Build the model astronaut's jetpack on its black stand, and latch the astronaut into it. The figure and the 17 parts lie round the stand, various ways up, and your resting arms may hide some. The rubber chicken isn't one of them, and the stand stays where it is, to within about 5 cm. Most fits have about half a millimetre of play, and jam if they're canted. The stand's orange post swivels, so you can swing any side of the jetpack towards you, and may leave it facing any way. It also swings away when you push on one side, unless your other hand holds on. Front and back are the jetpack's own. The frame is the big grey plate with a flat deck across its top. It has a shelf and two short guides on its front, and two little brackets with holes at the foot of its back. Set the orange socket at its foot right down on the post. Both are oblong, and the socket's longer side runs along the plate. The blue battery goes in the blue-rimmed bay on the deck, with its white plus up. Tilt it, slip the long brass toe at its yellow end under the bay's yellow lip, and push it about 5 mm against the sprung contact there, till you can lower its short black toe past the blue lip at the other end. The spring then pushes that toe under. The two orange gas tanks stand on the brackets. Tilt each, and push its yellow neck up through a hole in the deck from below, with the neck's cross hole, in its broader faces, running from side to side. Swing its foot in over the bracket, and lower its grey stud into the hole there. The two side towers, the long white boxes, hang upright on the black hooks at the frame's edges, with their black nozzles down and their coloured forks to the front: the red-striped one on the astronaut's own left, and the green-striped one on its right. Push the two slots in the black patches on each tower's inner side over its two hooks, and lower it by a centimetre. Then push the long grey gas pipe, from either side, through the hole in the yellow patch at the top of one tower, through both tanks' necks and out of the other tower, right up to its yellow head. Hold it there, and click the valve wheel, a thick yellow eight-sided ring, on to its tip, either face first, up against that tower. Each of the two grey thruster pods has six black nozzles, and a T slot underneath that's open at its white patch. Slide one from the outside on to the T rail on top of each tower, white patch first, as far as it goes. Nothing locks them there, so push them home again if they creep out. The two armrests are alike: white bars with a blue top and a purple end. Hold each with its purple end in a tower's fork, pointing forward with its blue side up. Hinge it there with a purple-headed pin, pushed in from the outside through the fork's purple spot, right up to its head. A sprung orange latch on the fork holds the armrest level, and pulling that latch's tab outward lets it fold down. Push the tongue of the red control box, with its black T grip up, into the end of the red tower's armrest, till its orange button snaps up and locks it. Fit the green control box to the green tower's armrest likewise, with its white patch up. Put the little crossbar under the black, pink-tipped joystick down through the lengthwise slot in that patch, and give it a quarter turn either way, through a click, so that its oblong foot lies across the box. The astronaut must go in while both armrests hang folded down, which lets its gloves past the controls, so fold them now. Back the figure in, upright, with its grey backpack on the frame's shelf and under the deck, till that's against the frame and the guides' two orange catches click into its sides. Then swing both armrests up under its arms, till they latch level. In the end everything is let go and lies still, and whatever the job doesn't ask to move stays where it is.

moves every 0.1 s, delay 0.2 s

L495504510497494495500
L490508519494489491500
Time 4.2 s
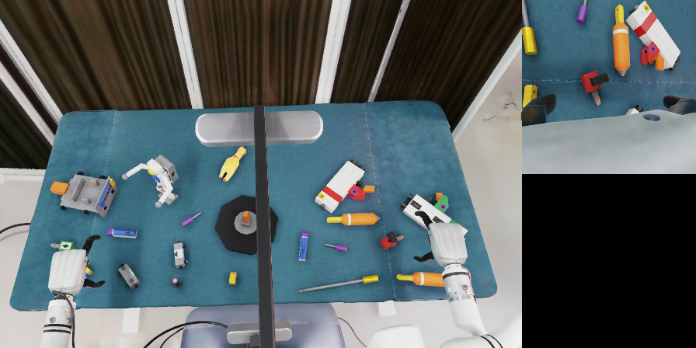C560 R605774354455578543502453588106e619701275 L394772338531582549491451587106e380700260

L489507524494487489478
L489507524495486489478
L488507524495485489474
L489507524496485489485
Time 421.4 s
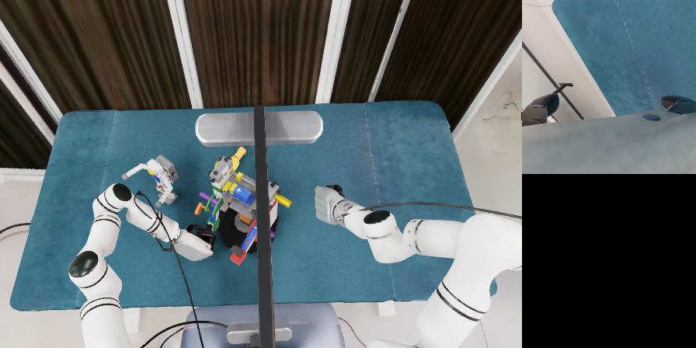C560 R557750364570571513431560541102e585646303 L458792366524565572551555434015e415713311

hold
hold
hold
L500499502501502499491
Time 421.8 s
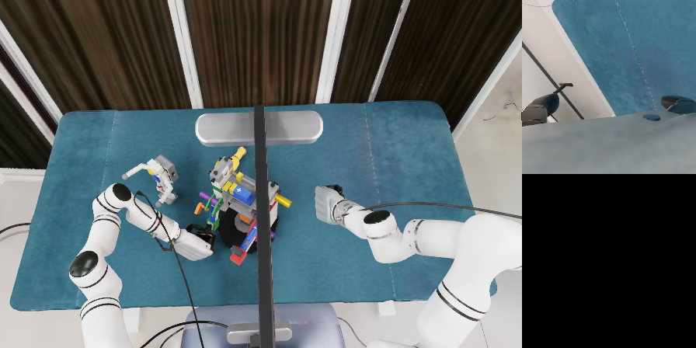C560 R557750364570571513431560541102e585646303 L458792366524565572551555434015e416713312

L500498503501503499491
L502500501503501497491
L502501500507501495491
L500502499509500494491
L500503500509500494491
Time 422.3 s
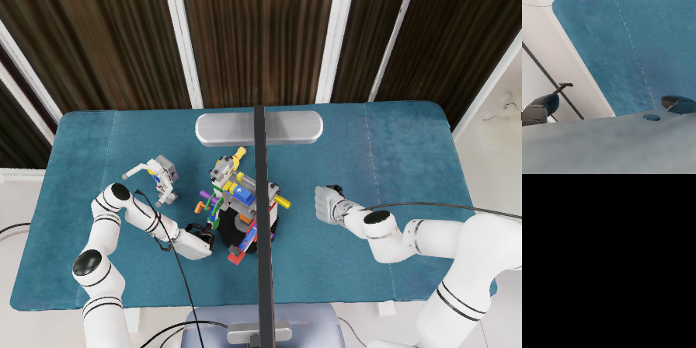C560 R557750364570571513431560541102e585646303 L458792367528561574551556435015e416714311

L500503500506501495491
L501503500503500497491
L501502500500500499491
L501501500498500501491
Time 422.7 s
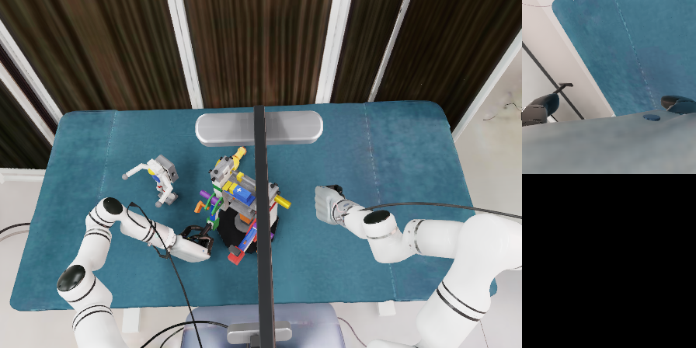C560 R557750364570571513431560541102e585646303 L458793367531551580554559441015e410717306

L501500500
hold
hold
hold
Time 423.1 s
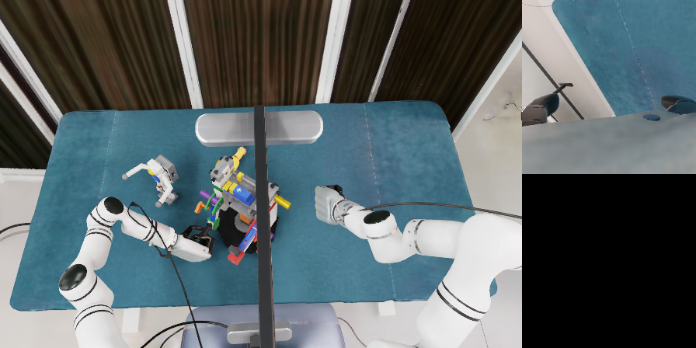C560 R557750364570571513431560541102e585646303 L458793367530553579555558440015e410717306

L500500501501502499491
L500500502500503499491
L502501502
L503502501
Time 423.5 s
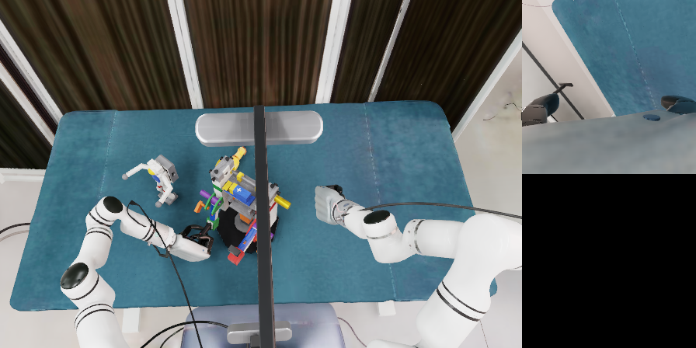C560 R557750364570571513431560541102e585646303 L457793367532552579554559440015e411717307

L502501501
L501500502
L502500501
L503500501
